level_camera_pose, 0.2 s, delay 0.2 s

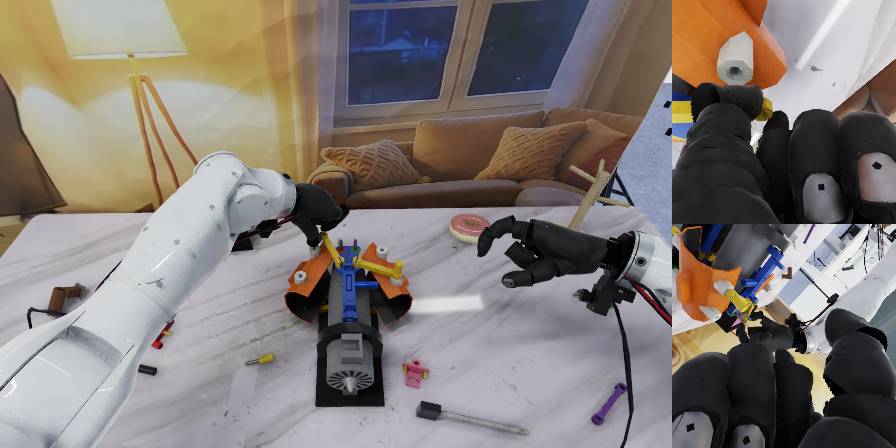R 223 439 355, -86 40 -33, 32 -8 -94, 42, tips -63 -105 192, -52 -158 205, -50 -116 104, -25 -109 113, -14 -106 108. L -32 546 531, 27 96 -9, 41 -3 91, 13, tips -15 125 205, -5 134 201, -23 116 122, -2 109 119, 11 106 111. Camera 703, -1 70 71, 100 2 0
R556610339414540467532492406042t500500500i500500500m500500500r500500500l500500500 L492636383527596491541497591013t500500500i500500500m500500500r500500500l500500500

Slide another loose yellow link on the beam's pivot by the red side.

R556610339414539467532492406045 L490637381528596495527497596000
